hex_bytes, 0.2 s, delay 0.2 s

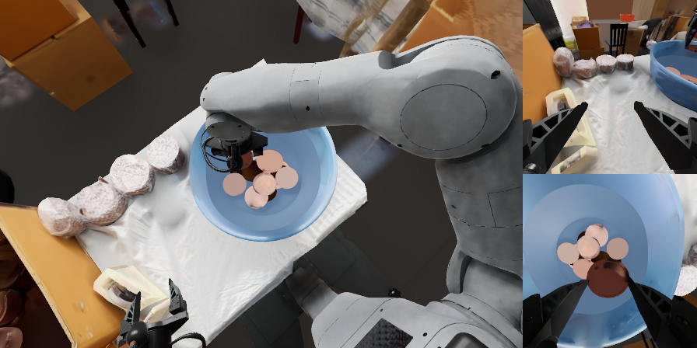R -60 658 230, 0 100 0, -100 0 -1, 71. L -263 663 -113, -32 59 74, 91 -1 40, 82. Camera 831, 0 97 26, 100 0 0

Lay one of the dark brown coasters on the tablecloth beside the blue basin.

AC18557D18027FD8D24B7800800800800800800000
